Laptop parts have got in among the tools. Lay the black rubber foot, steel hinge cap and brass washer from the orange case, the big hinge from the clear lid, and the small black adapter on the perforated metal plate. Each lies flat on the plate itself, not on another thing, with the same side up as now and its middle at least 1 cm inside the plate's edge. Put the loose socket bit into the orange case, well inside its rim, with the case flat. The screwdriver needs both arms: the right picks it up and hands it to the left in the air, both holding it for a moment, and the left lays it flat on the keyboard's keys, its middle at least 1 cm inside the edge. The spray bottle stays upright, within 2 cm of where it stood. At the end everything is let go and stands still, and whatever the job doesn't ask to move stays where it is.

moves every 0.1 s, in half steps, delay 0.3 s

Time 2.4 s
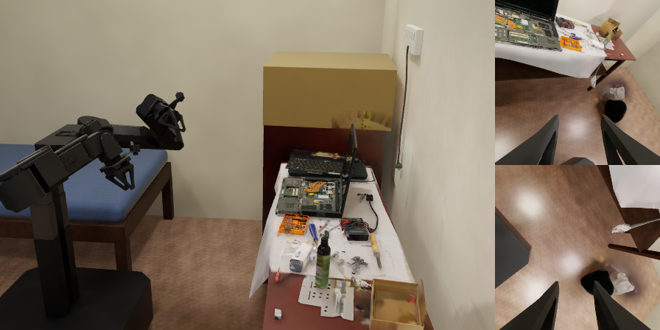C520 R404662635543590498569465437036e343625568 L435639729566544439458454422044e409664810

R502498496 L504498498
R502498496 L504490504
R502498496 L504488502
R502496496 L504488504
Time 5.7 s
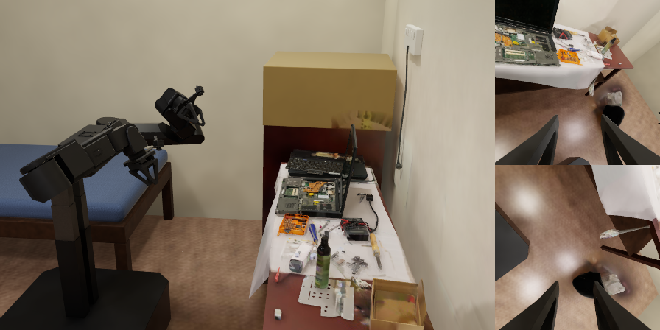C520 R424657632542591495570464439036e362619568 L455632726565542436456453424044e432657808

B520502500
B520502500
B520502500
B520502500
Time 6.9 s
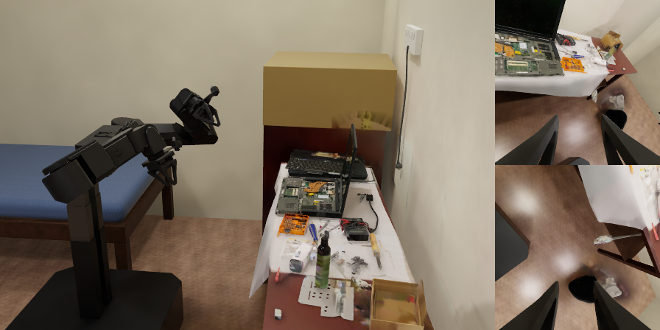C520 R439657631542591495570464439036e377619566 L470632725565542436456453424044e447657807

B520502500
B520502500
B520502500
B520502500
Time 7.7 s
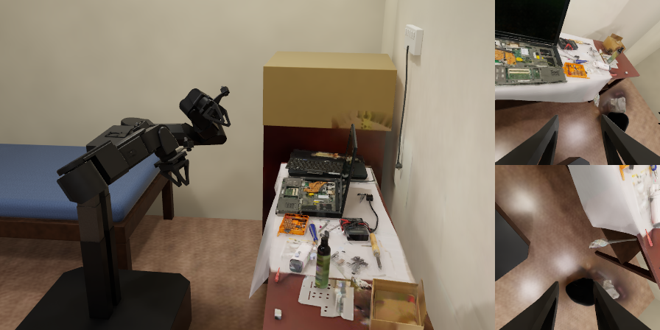C520 R449657630542591495570464439036e387619566 L479632724565542436456453424044e456657806

B520502500
B520502500
B520502500
B520502500
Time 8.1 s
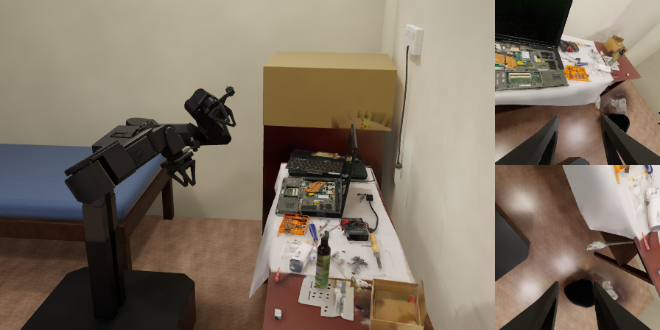C520 R454657630542591495570464439036e392619565 L484632724565542436456453424044e462657806

B520502500
B520501500
B520501500
B521501500
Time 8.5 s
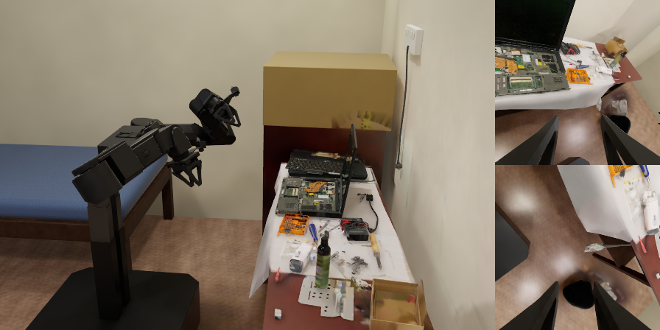C520 R459657630542591495570464439036e397619565 L489632723565542436456453424044e466657805

B521502500
B521502500
B520502500
B520502500
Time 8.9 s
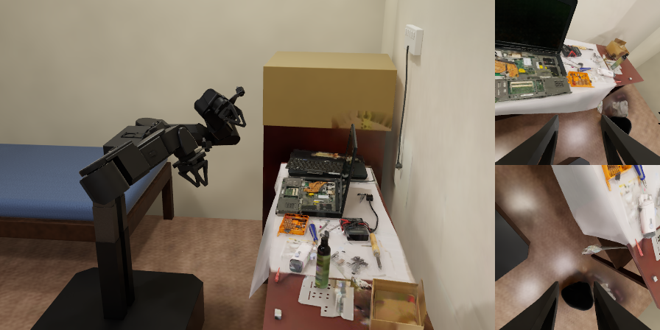C520 R464657629542591495570464439036e401619565 L494632723565542436456453424044e471657805

B520502500
B520502500
B520502500
B520502500
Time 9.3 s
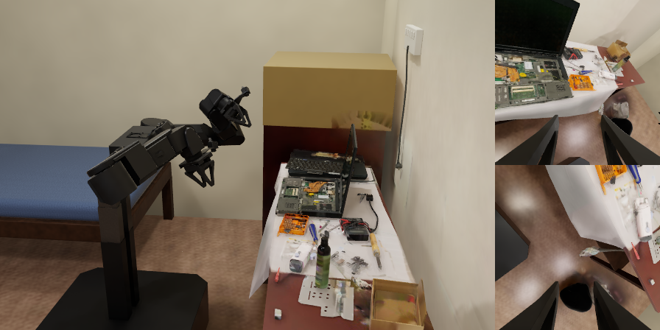C520 R469657629542591495570464439036e407619564 L499632722565542436456453424044e476657805

B520502500
B520502500
B520502500
B521502500
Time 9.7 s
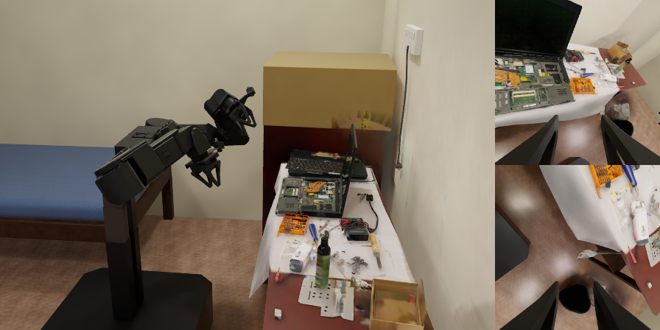C520 R474657629542591495570464439036e411619564 L504632722565542436456453424044e481657804

B521502500
B521502500
B520501500
B520501500
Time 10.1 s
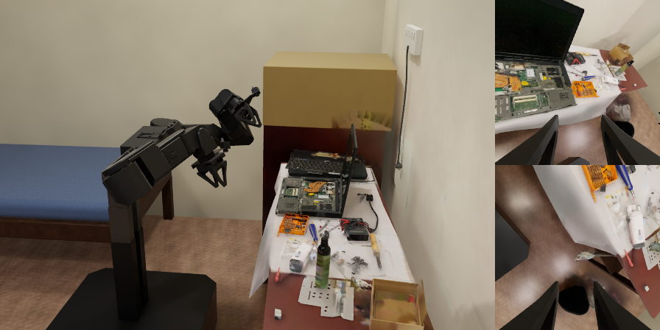C520 R479657628542591495570464439036e416619564 L509632722565542436456453424044e486657804

B520501500
B520502500
B520502500
B520502500
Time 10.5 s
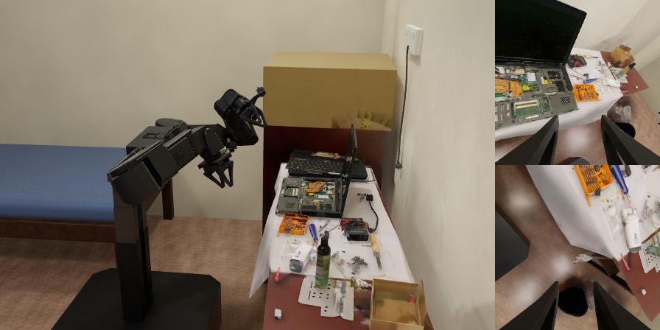C520 R484657628542591495570464439036e421619563 L514632721565542436456453424044e491657804

B520502500
B520502500
B520502500
B520502500
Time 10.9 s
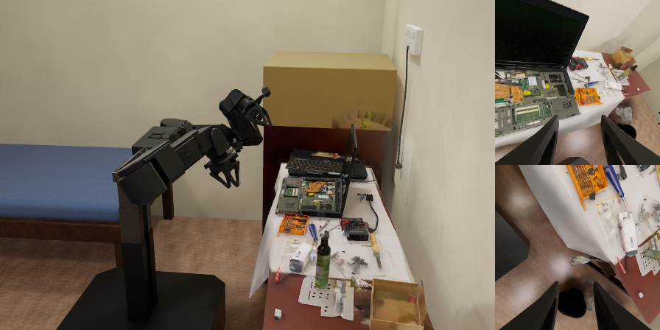C520 R489657627542591495570464439036e426619563 L519632721565542436456453424044e496657803

B520502500
B520502500
B521502500
B521502500
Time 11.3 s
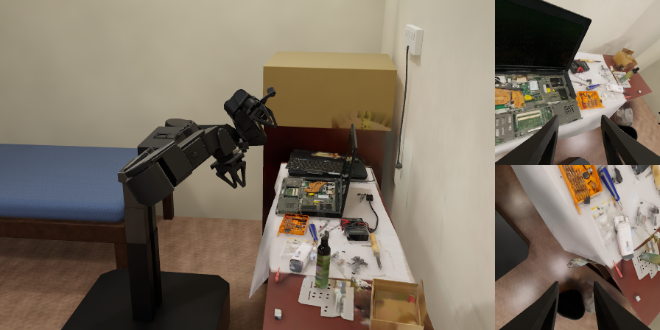C520 R494657627542591495570464439036e431619562 L524632721565542436456453424044e501657803

B521502500
B520502500
B520501500
B520501500
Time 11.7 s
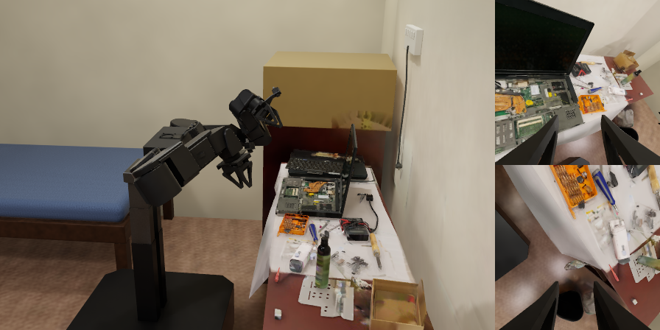C520 R498657627542591495570464439036e436619562 L528632720565542436456453424044e505657803

B520501500
B520502500
B520502500
B520502500
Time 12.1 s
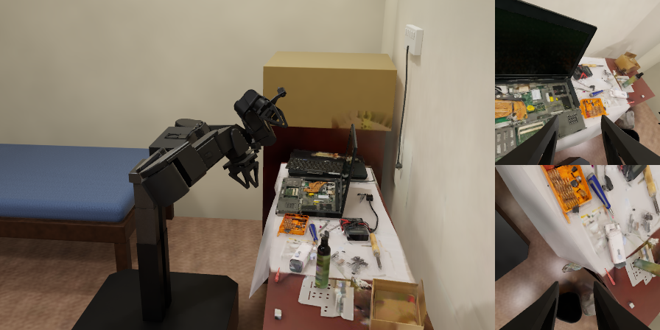C520 R504657626542591495570464439036e441619562 L534632720565542436456453424044e511657802

B520502500
B520502500
B521502500
B521502500
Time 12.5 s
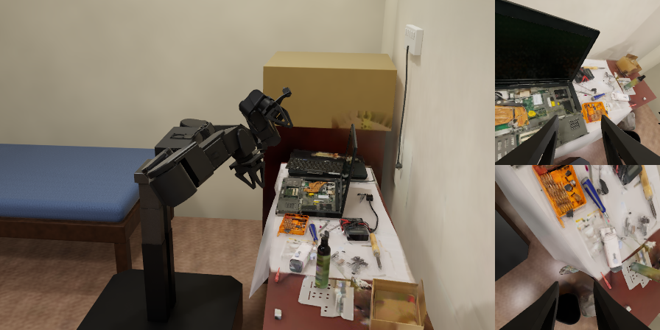C520 R509657626542591495570464439036e446619561 L539632720565542436456453424044e516657802

B521502500
B520502500
B520502500
B520502500
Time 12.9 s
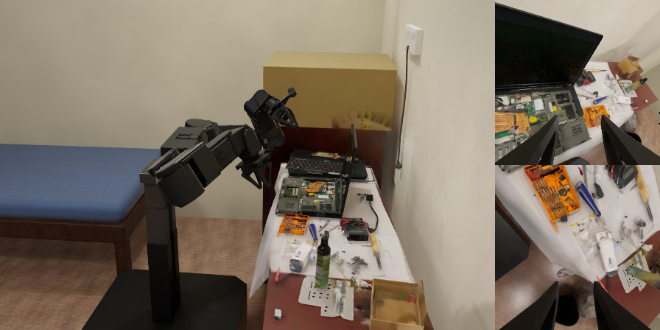C520 R514657626542591495570464439036e451619561 L544632719565542436456453424044e521657801

B515501500
B510501500
B506501500
hold
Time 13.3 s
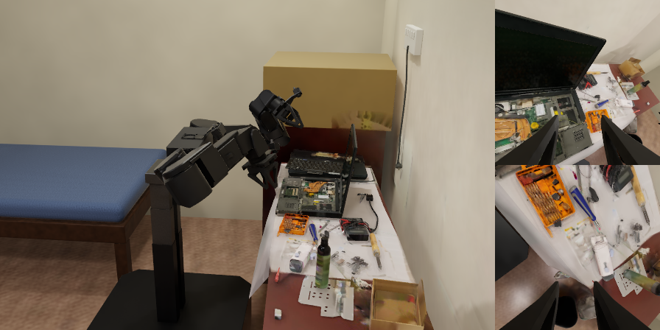C520 R519657625542591495570464439036e456619561 L549632719565542436456453424044e526657801

hold
hold
hold
B502496500
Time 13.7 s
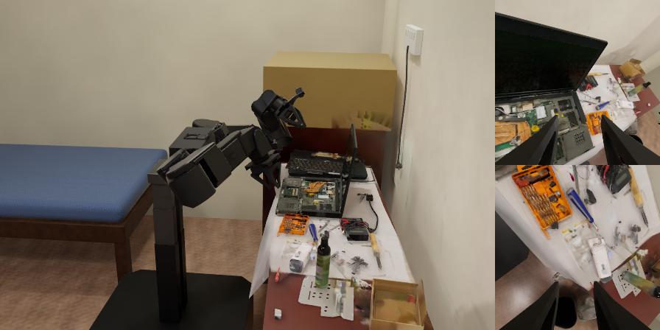C520 R521657625542591495570464439036e458619560 L551632719565542436456453424044e528657801

B503491500
B504487500
B504483500
B504481500
B504480500
B505480500
B505480500
B505481500
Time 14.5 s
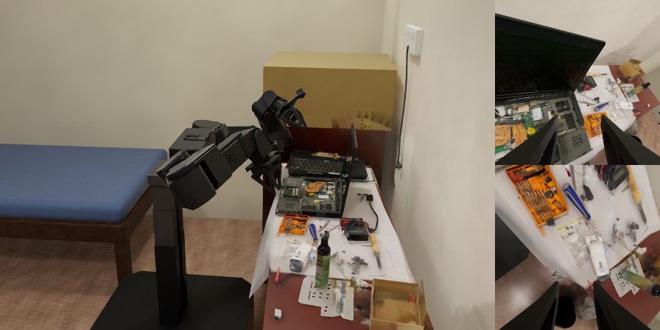C520 R521657621542591495570464439036e458619557 L551632715565542436456453424044e528657797

B505481500
B505481500
B505481500
B505480500
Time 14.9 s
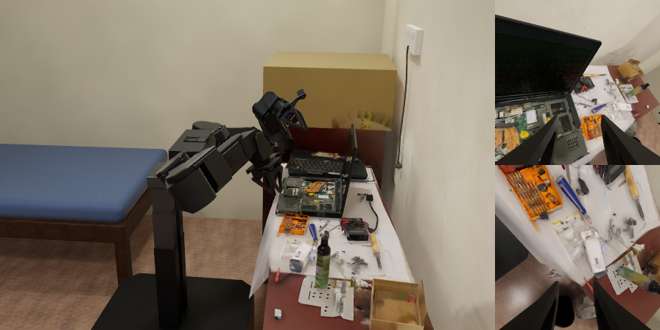C520 R521657616542591495570464439036e459619552 L552632710565542436456453424044e529657792

B505480500
B504480500
B504480500
B504481500
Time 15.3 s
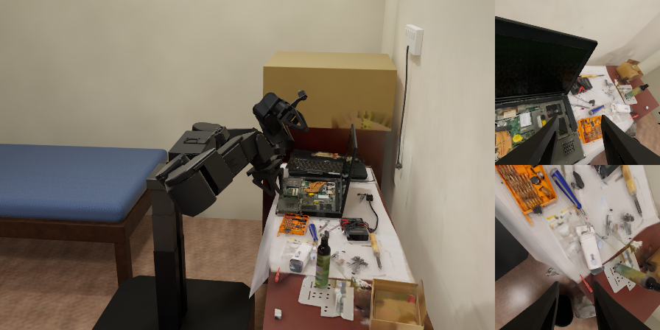C520 R522657612542591495570464439036e459619547 L552632705565542436456453424044e529657788

B505481500
B505481500
B504485500
B503490500
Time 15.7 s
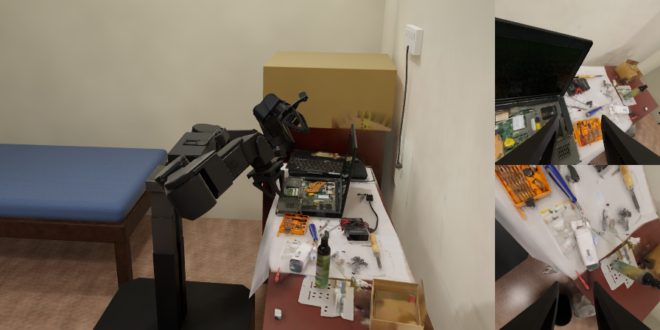C520 R522657607542591495570464439036e460619542 L552632700565542436456453424044e529657783

B502494500
hold
hold
hold
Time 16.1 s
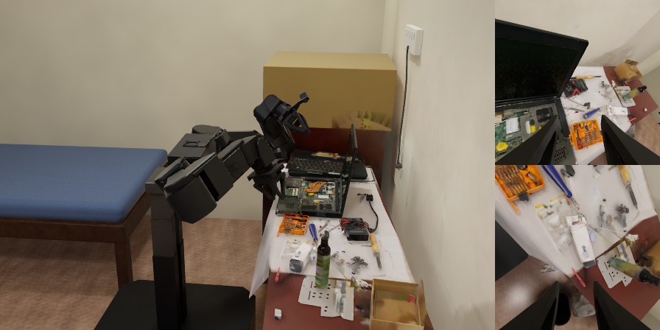C520 R523657603542591495570464439036e460619539 L553632697565542436456453424044e530657779

hold
R514516513501492506500
R529532523499482512500
R540548530496478519500
R546556531494478521500e568462534
R535542522498484514500e548458531
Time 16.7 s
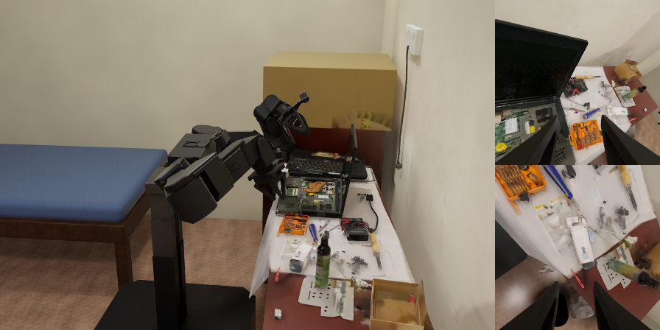C520 R523657603542591496572464440036e460619538 L553632696565542436456453424044e530657779

R534536518496486515500
R539536526496480515500
R537536524495486513500
R535546524496486515500e563482537
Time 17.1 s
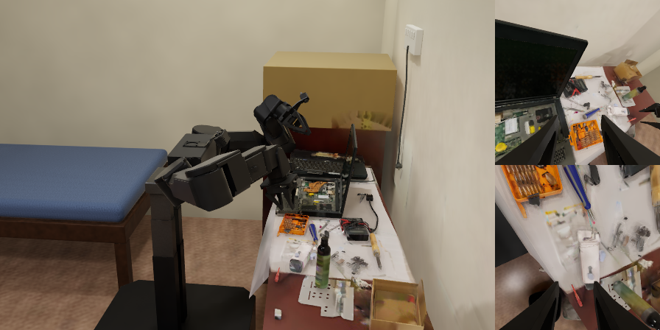C520 R531667610530595501585473455036e474613544 L553632696565542436456453424044e530657779

R539550528498478516500e567484542
R537540520496484515500
R539542520496486515500
R539550526496480517500
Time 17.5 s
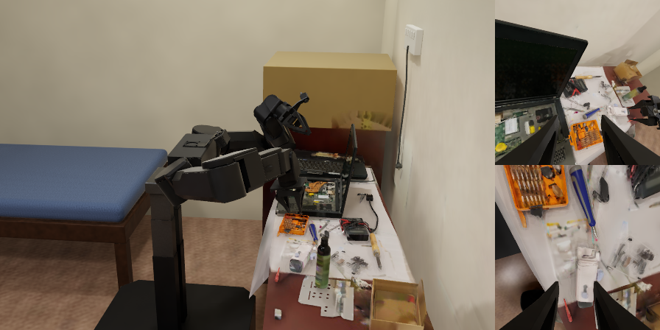C520 R536672615524597503591478466036e482610549 L553632696565542436455453424044e530657778

R535546524496486515500
R533540520497488512500
R532536518499486510500
R533540520497488510500
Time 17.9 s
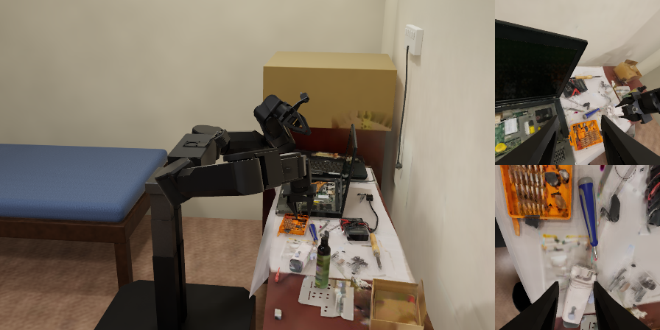C520 R543680620514599503597487482036e494609557 L553632696564542436455453424044e530657778

R524534517497490510500
R520528514497492508500
R517524510499494506500
R513522511499494506500
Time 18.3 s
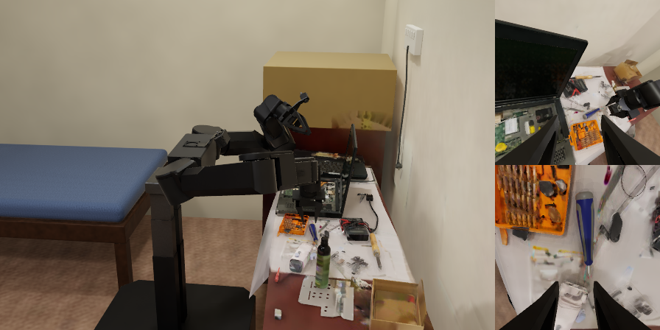C520 R549686624506600502600494493036e505612564 L553632696565542436456453424044e530657778

R511520509499496506500
R509520509499496506500
R507522509499496506500
R507522509499496506500
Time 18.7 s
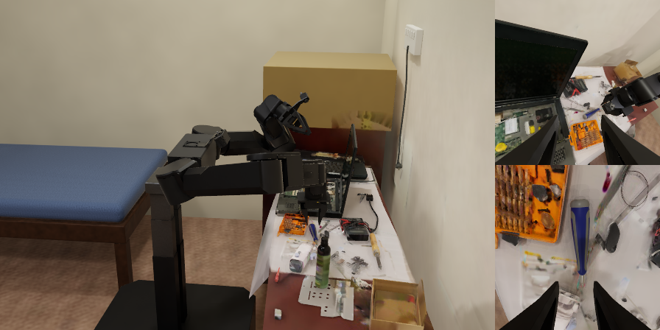C520 R552689626503600502600497498036e509613567 L553632696565542436456453424044e530657778

R505518507
R502514504
R498512502
R496512502
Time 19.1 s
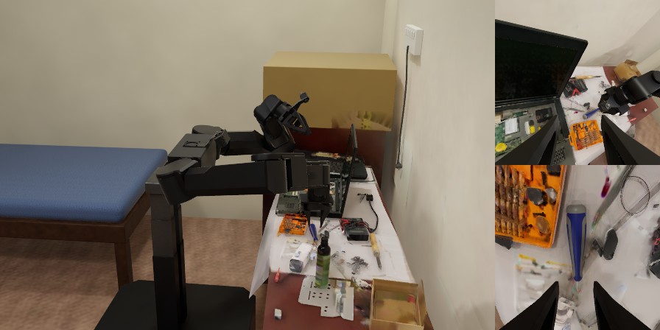C520 R554691627500600501600500501036e512614570 L553632696565542436456453424044e530657778

R496512502
R498508502
R500504502
hold
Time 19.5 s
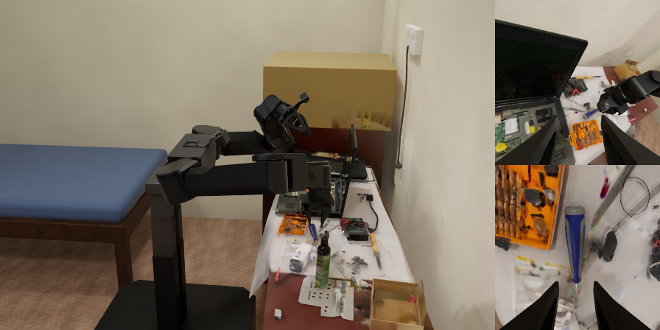C520 R554691628500600501600500501036e513615570 L553632696565542436456453424044e530657778

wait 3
R498514504500496498500
R499526506
R493522509500496502500
R495516505
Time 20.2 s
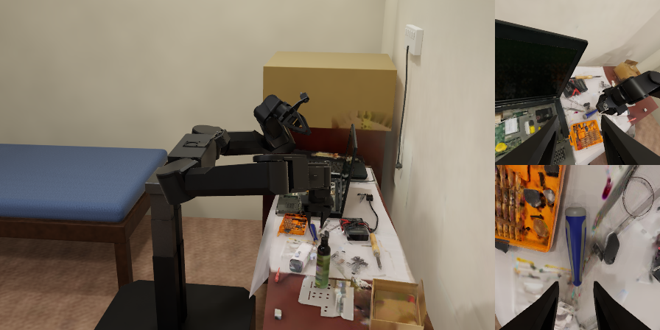C520 R554693628500600500600500502036e513616570 L553632696565542436456453424044e530657778

R496514504
R494514503
R494514503
R496512502e503518492
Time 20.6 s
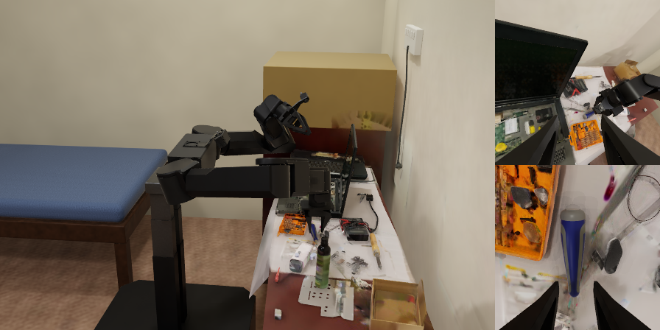C520 R555697628501600500600499503036e515618571 L553632696565542436456453424044e530657778

R494512503e503518492
R495510505
R498504500
hold
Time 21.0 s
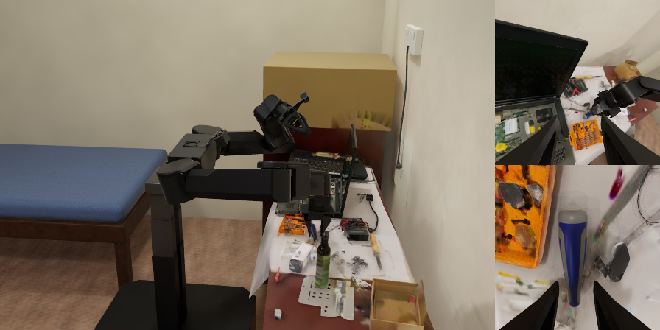C520 R555701628500600500600500503036e516621571 L553632696565542436456453424044e530657778

R496498500
R496496500
R498494500
R496496500
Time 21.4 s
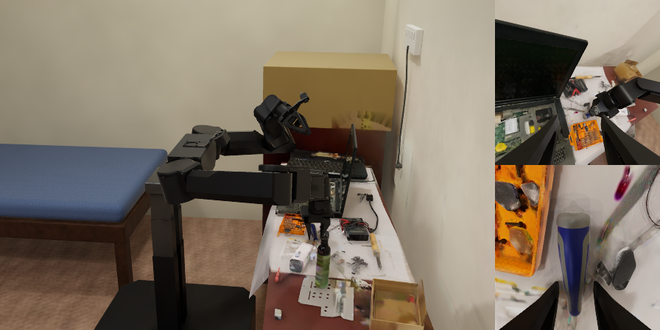C520 R555703628500600499600500503036e516622571 L553632696565542436456453424044e530657778

R496496500
R496496500
R498496500
hold
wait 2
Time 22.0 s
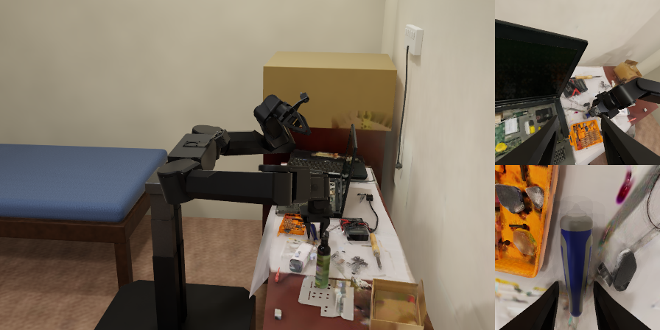C520 R554702628500600500600500504036e516622570 L553632696565542436456453424044e530657778

hold
hold
R500500500
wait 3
R500514500
R500518500
R498518498
R496510500
R498510500500498502464
R496508500500498502464
R500508498498502502478
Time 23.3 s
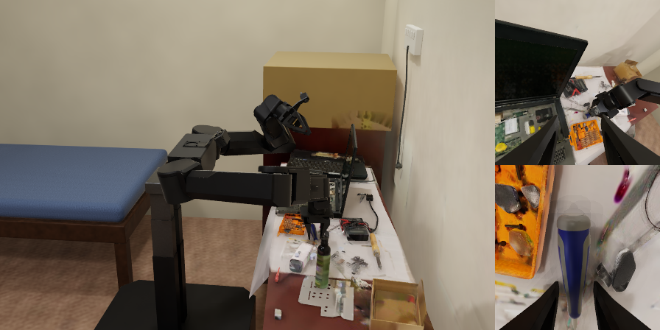C520 R555703628501600500600499503036e516623570 L553632696565542436455453424044e530657778

R500508496498502502481
R500506498500502500481
R500506500500500500481
R500508498
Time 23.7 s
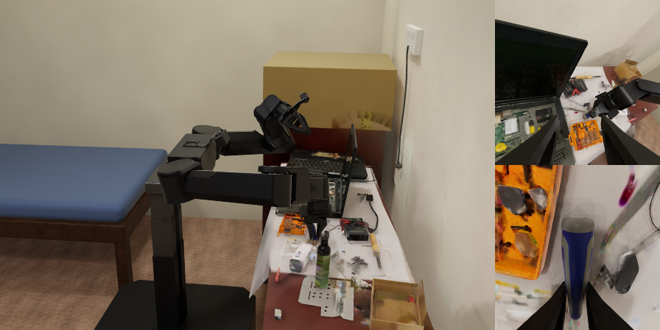C520 R554703629500600501600500505020e516623570 L553632696564542436455453424044e530657778

R502508498
R500508500
R498506500
R498504498
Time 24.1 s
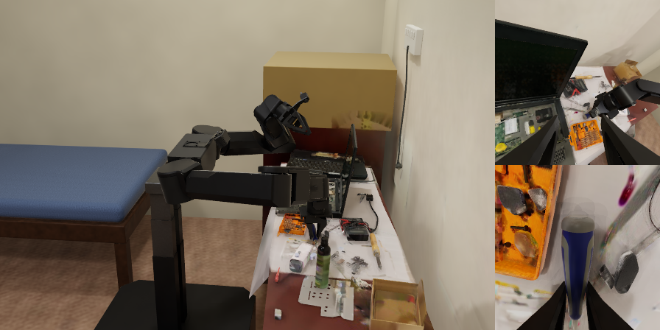C520 R554703629501600501600499504020e516623570 L553632696564542436455453424044e530657778

R498504500
R500500500
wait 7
R502482500
R502464500
R503422508
R506388513
R513394529509506491490
R510420547519512494490
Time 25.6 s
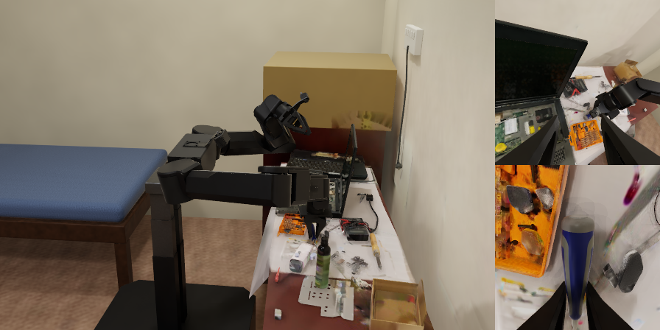C520 R552701628497600501600503504020e516622570 L553632696564542436455453424044e530657778

R500444550526516499490
R500448550530518500490
R498444555532518500490
R500446554532520498490e485484494
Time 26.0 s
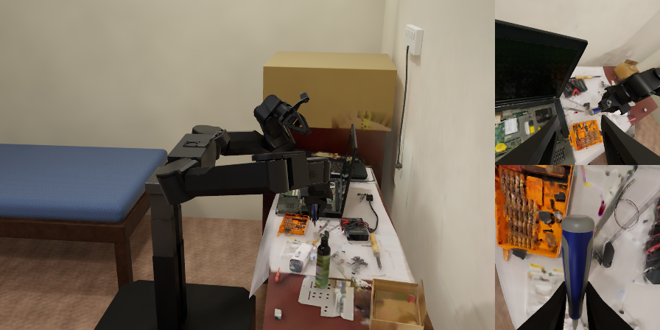C520 R553687632497600507600503498020e512614570 L553632696564542436455453424044e530657778

R495446557532520500490
R491446557530518500490
R491448557530516498490
R489448558530518500490
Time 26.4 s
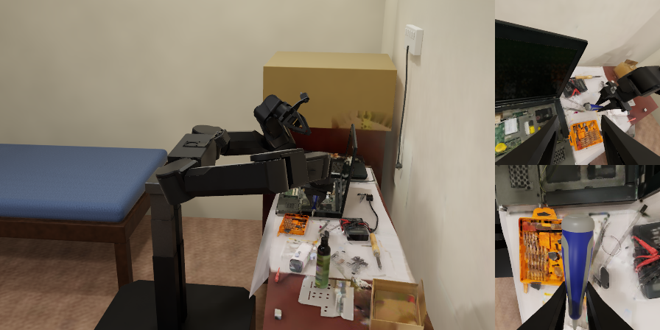C520 R555680643498595530598508482020e511614569 L553632696564542436455453424044e530657778

R489448558530518502490
R487450558530516500490e501518488
R487452560530516500490e505526489
R479458565535514504490
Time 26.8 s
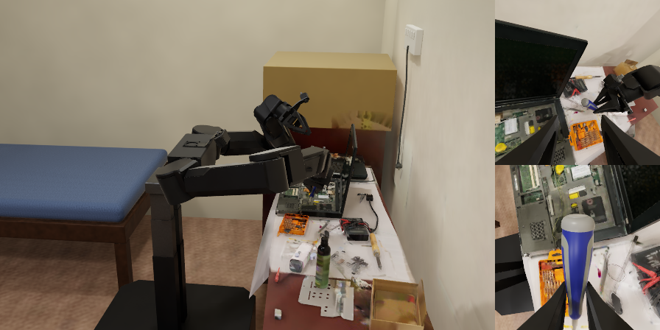C520 R556671656503585552593517466020e511614569 L553632696564542436455453424044e530657778

R481460561531516504490
R481456563530516502490
R480458567530514502490e523540505
R474462572529512505490e533556510
